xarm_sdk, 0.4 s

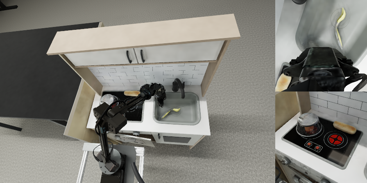R 307 -205 42, 5 -1 -100, -92 -39 -4, 42. Camera -10 -252 766, 45 20 -87, 7 -98 -19
arm.set_servo_cartesian([306.6, -205.4, 42.1, -177.6, -1.5, -67.0])
arm.set_gripper_position(633)

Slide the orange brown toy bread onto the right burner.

arm.set_servo_cartesian([322.5, -154.8, 62.1, -176.6, -1.2, -73.4])
arm.set_gripper_position(760)
